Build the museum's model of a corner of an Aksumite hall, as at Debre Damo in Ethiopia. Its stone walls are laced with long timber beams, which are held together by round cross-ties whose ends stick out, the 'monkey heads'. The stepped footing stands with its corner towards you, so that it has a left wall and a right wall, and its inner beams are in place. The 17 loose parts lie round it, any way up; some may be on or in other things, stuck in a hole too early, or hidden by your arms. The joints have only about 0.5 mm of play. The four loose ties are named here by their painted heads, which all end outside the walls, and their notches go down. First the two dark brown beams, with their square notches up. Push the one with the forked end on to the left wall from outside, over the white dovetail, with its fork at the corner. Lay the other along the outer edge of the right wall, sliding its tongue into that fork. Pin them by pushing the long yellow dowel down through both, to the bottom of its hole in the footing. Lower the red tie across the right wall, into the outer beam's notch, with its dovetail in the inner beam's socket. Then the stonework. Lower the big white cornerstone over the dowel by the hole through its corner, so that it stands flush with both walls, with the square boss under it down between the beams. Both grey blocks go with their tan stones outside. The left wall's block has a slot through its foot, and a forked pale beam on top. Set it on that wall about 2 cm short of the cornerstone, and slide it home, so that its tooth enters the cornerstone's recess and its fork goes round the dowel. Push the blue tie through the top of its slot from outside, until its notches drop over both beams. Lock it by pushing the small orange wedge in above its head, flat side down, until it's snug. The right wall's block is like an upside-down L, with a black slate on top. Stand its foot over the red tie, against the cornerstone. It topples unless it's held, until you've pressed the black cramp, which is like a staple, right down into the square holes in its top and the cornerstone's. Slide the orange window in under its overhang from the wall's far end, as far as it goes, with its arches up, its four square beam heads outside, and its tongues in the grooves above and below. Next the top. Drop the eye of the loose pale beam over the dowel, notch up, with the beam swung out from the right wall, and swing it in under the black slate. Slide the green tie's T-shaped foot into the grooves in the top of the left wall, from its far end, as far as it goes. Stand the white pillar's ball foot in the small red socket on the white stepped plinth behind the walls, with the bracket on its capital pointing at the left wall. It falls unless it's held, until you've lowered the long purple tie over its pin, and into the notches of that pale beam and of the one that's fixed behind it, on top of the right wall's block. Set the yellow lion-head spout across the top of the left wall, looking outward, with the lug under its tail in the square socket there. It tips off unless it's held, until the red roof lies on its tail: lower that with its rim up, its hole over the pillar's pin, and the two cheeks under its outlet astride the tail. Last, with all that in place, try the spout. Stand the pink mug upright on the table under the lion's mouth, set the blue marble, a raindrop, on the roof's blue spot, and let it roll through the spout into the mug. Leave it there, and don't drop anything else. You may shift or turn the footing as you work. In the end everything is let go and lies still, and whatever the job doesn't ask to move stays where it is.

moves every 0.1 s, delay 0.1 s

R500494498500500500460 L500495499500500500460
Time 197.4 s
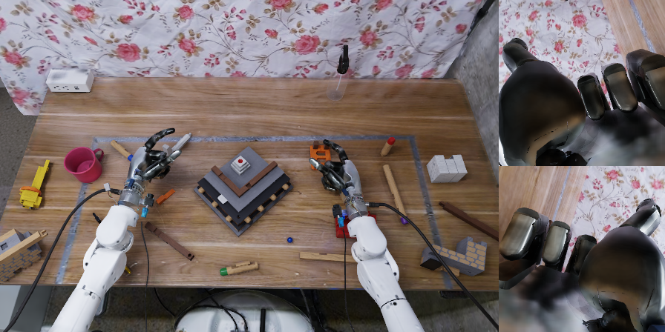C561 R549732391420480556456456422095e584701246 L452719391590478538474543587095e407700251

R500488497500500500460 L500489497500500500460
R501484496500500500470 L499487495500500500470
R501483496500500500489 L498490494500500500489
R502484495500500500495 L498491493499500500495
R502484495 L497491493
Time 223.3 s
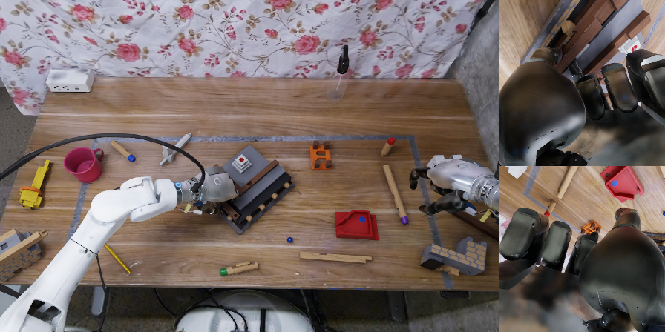C561 R596692339474597498509500400040e624657220 L484742357504600506572493569012e401687268

L502500500
L502501500
L502501501
L501501501
L501501502
L500500502
L500500502
L502500502
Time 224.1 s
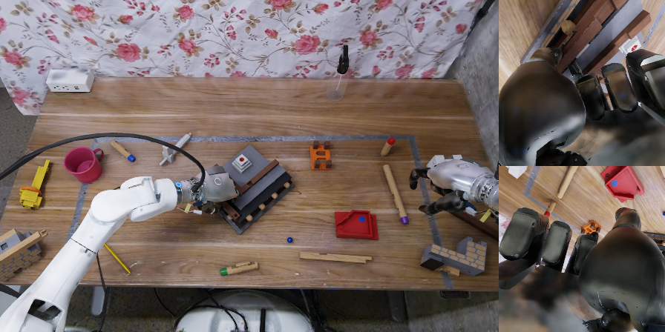C561 R596692339474597498509500400040e624657220 L485742357505600506572492569012e401687268

L504500503
L503500503
L501500502
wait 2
L502500502501500499491
L504500504
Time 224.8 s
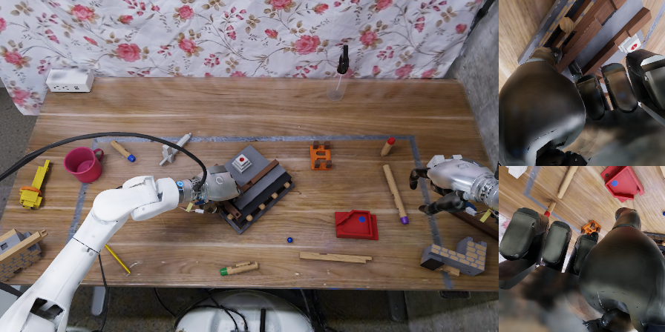C561 R596692339474597498509500400040e624657220 L486742358505600507572491569012e402687269

L505500505
L505500505
L503500503
hold
hold
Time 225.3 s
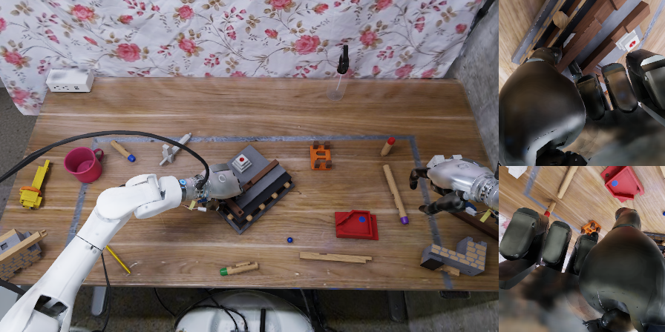C561 R596692339474597498509500400040e624657220 L487742359506600507572491569012e403687270

hold
L500500500501501500514
L500500500501501500514
L500500500500500500510
hold
L500496499
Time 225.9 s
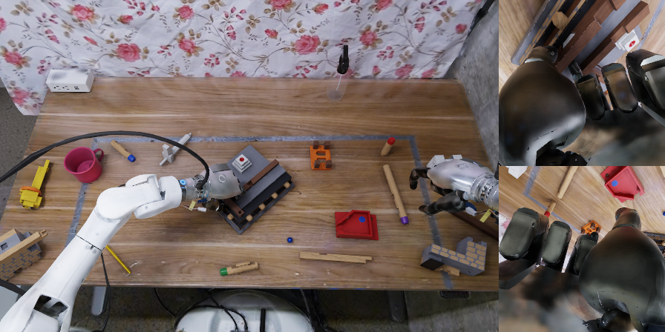C561 R596692339474597498509500400040e624657220 L487742360506600507572491569020e403687270

L500492499
L500486500
L499482501
L499478501
L498476501
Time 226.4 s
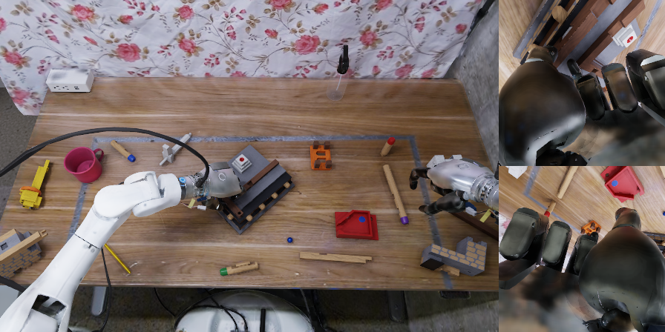C561 R596692339474597498509500400040e624657220 L487737358505600506572492569020e402686270

L498483502
L499492503
L499497501
L499498501
L500498501
L500498501
L500498501
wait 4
L489500492500500500540
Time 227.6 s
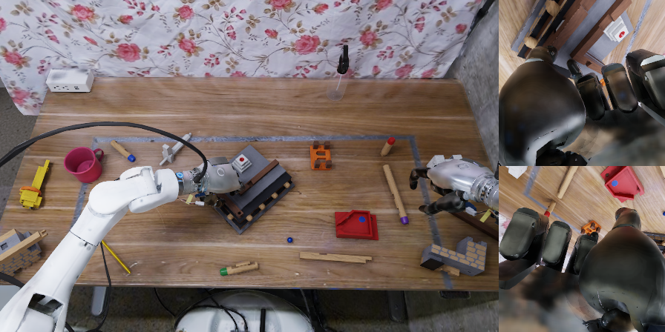C561 R596692339474597498509500400040e624657220 L487733359506600507572491569020e400685269

L479501485500500500540
L473512479499499500540
L476522476498500501532
L480523477498500501521
L487517483498500501507
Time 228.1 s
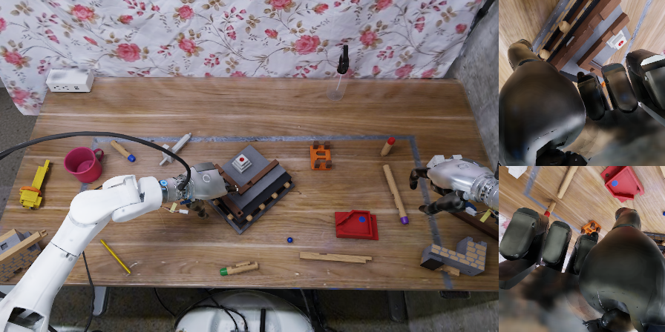C561 R596692339474597498509500400040e624657220 L478733354507599509572489568087e394684264

L491517486
L494517488
L494518488
L495516489
L495514490
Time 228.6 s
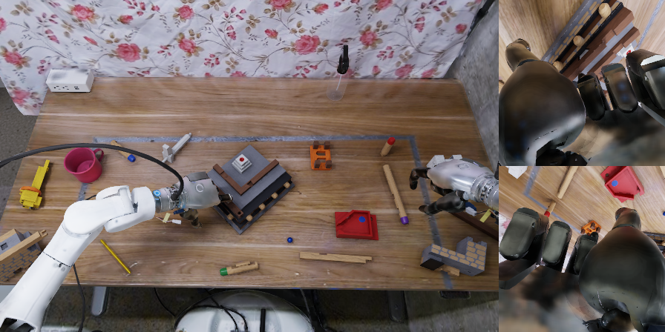C561 R596692339474597498509500400040e624657220 L474738351506599509572489569087e391684260

L495513491
L495513491
L495514491
L497512491
L498510493
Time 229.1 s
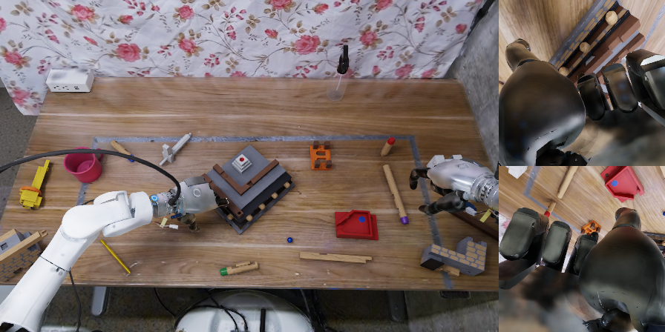C561 R596692339474597498509500400040e624657220 L473740349506599509572489569087e391684258

L499508494
L499507495
L499507494
L500507494
L500505496
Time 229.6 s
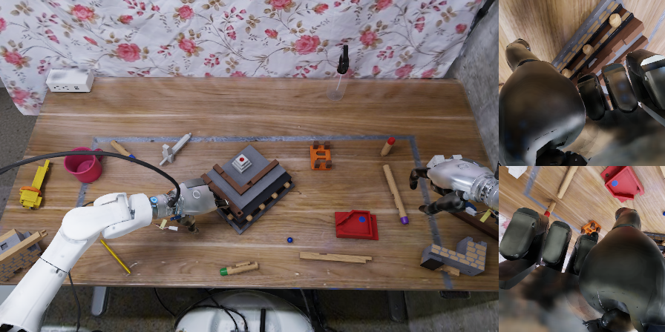C561 R596692339474597498509500400040e624657220 L472742348506600508572490569087e391684257

L500502498
L500501499
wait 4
L502500499
L503500498
L505500498
L506500498
L506500498
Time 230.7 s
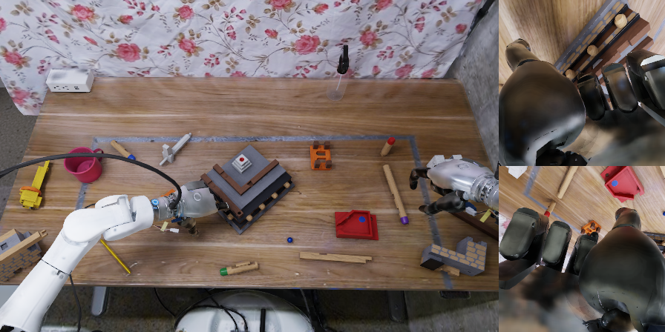C561 R596692339474597498509500400040e624657220 L473743347506600507572491569087e391685257

L505499498
L504499500
L504499502
L503499502
L501498503
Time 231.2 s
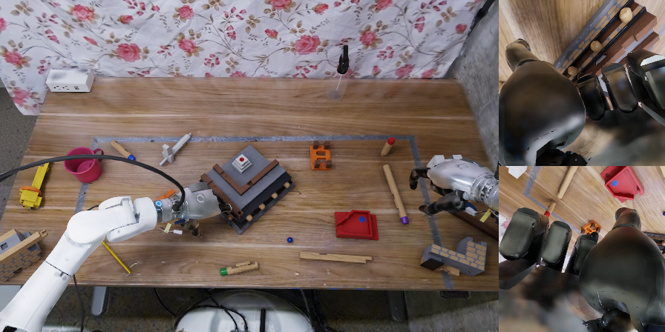C561 R596692339474597498509500400040e624657220 L475743346506600507572491569087e391686257

L500497504
L500497504
L501497503
L501497503
L500498502
L500498501
hold
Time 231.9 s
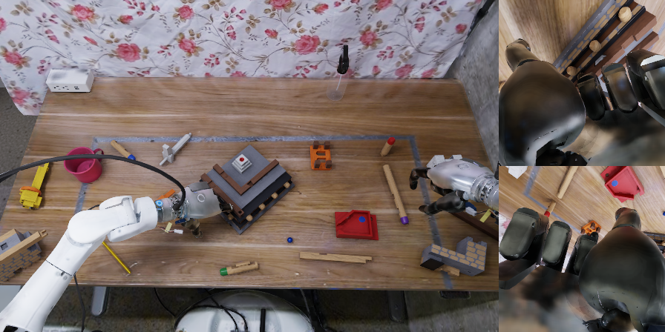C561 R596692339474597498509500400040e624657220 L475743347506600507572491569087e391686257

hold
hold
hold
L497495498
L494490495
L494486496
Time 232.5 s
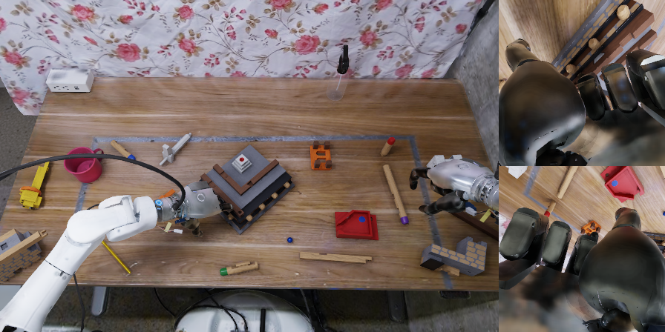C561 R596692339474597498509500400040e624657220 L475739347506599508572490568087e391685257

L496487495
L498494495
L499500496
L499504497
L499504497
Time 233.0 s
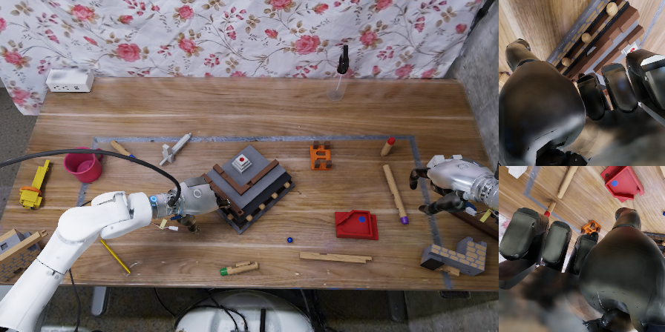C561 R596692339474597498509500400040e624657220 L474735346506599508572490569087e389683256

L499504496
L499504496
L499504497
L500503497
L500502498
L500502499
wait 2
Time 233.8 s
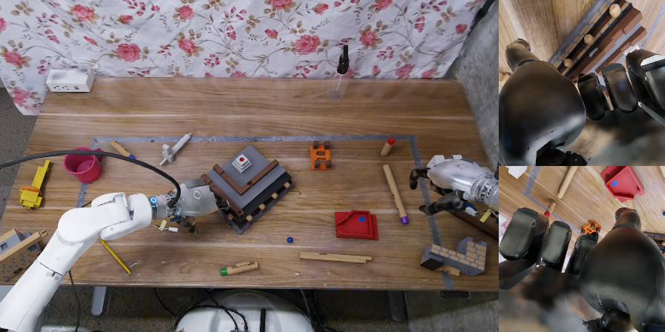C561 R596692339474597498509500400040e624657219 L474736346506600508572491569087e388683255

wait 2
R511509502500505500490 L490490498499498499500
R521517504500511499490 L479479497498495498500
R524521504499512500500 L472476499499493499500
R522520504500510500500 L470481498499492499500
R526522505500510500500 L469484495497491498500
R529525505500510500500 L467485495497490499500
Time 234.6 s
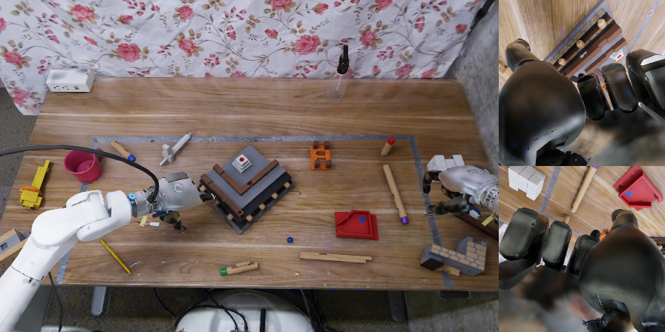C561 R607701341475597503491500400030e623661217 L463725345510599505563490577087e382678250

R520517503500506500500 L477492496498493500500
R519517503499506501500 L478493495498494499500
R524520505500507500500 L474489494497493498500
R531525505499509500500 L467485496497491499500
R520517503499506500500 L477493496498494500500
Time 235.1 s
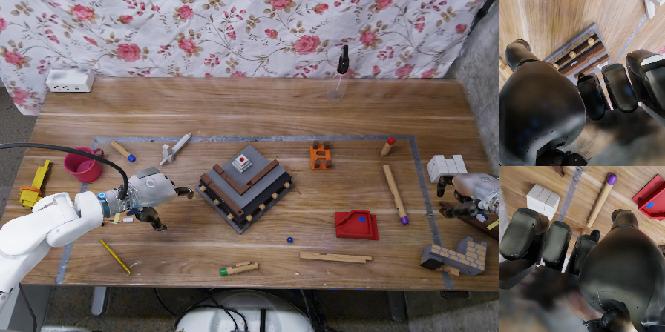C561 R619711343475597505478500402030e622663216 L450718344513599503552491585087e376672242

R520516504500506500500e497508502 L478494496498494500500
R524518506501507500500e497508503 L475489495497492498500
R530524506500509501500 L468485496497491498500
R520516504499506500500 L478493495498494499500
R520516504499505500500 L478494495498494500500
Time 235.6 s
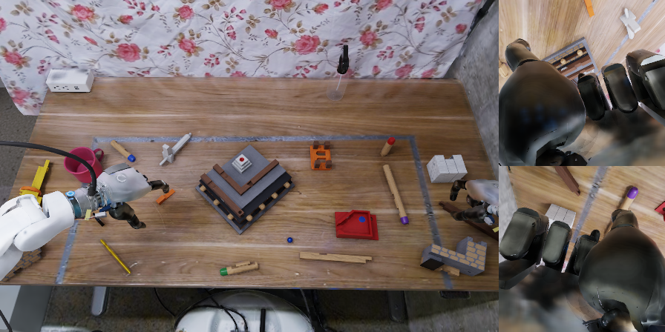C561 R630720345475597508467499406030e621666217 L438712343515599501541492591087e373667235

R525517506500506500500 L474490495497493499500
R531523505500508500500 L469485496497492498500e500502486
R520516503500506500500 L479492497498494498500e501504491
R519516504500506500500 L480491497499495498500
R524519506500507500500 L475487496498494498500
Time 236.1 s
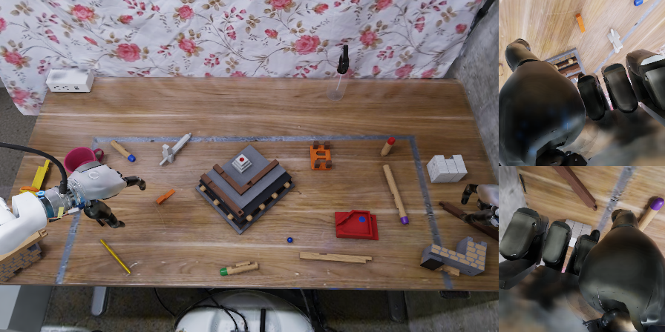C561 R641728347476597511458500409030e620667220 L427707342518598499532495595087e373667230

R530524505499508500500 L468484497498492498500
R520516504499505499500 L479490498498494498500
R520515505500505499500 L479490497498495498500
R524519506501507500500 L474487497498494498500
R528523505500508500500 L470484498499493498500
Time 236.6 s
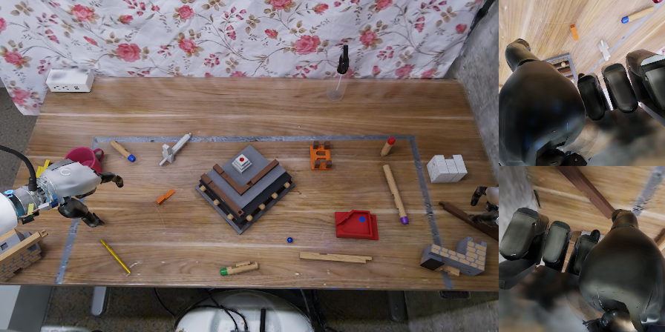C561 R653737349478597514448500415030e620669225 L415700341521598498522498598087e372666227

R519518503499505500500 L479490498499495498500
R513514504500503500500 L483492498499495498500
R511514504500503500500 L485492498499496498500
R510515503 L485492499499496498500
R508512503500502500500 L487494499499496499500
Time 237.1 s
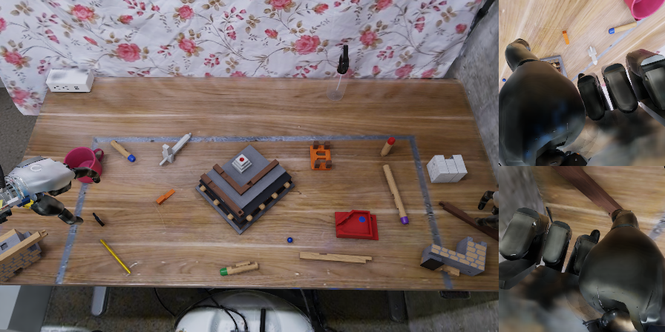C561 R660746350479597514442499418030e618672231 L406695340524597498515499599087e372666225

R507509503 L490495499499497499500
R505508502 L493495499
R505506502500501500500 L493496499500498499500
R504506502 L493496499
R504506502 L494496499499498499500
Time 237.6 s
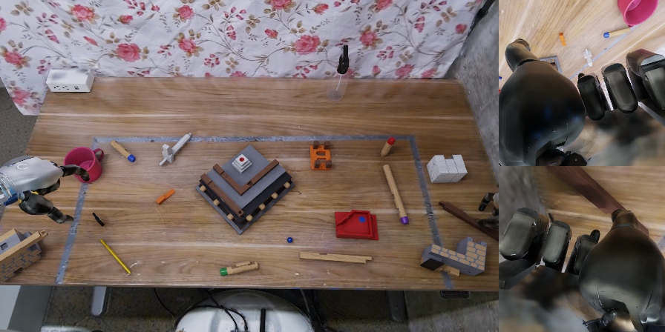C561 R663749351479597515441500419030e617673234 L402693340525597498511499599087e372665224

R504506501500501500500 L494497499
R503503501 L496497500
L498498500
hold
hold
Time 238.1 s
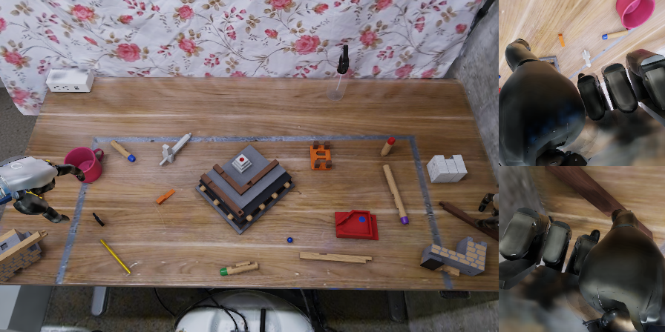C561 R664751352479597515440500420030e616674235 L400692339526597497510500600087e372665224

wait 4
R500505497
R499509495
R498512493
R499508495
R499506497
R499506499
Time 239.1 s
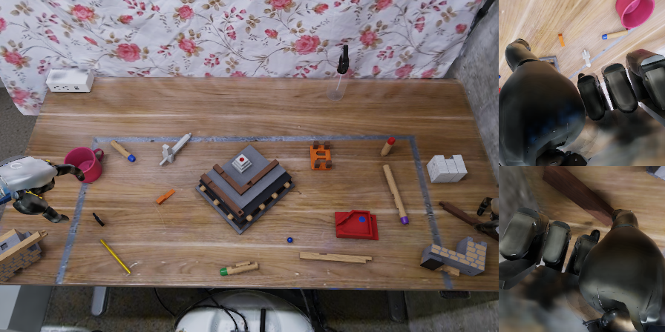C561 R664754350480597515440500420030e616675235 L400692339526597497510500600087e372665224

R498509499
R498509500
R498508500
R498504500
hold
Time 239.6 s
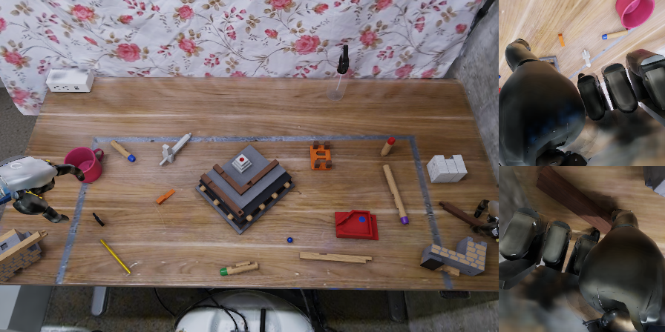C561 R663758350480597515440500420030e615676236 L400692339526597497510500600087e372665224

hold
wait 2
R499502500500500500471
R499503500500500500471
R499502500500500500489
R499502500500500500489
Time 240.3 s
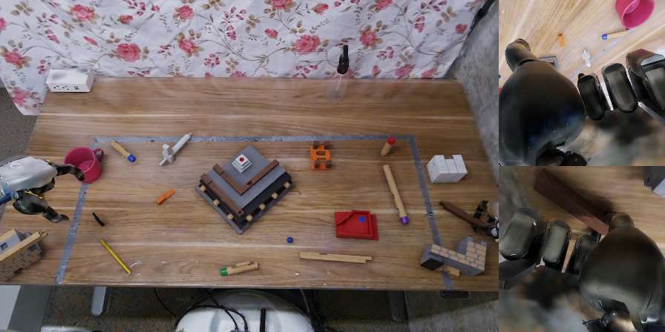C561 R663758350480597515440500420015e615676236 L400692339526597497510500600087e372665224

R499502499500500500489
hold
R500502499
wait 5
R500491499
R500481499
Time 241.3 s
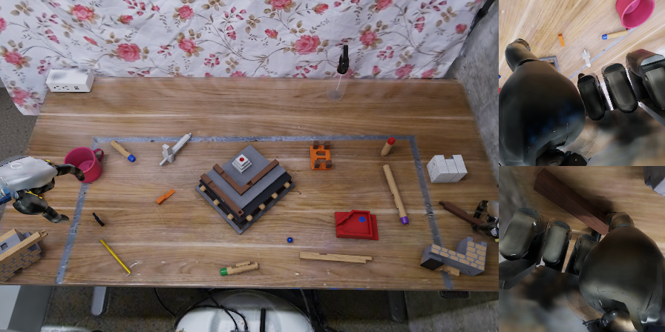C561 R663758350479597515440500420015e615676235 L400692339526597497510500600087e372665224

R500472501
R502466505
R502477505
R502488504
R501494502
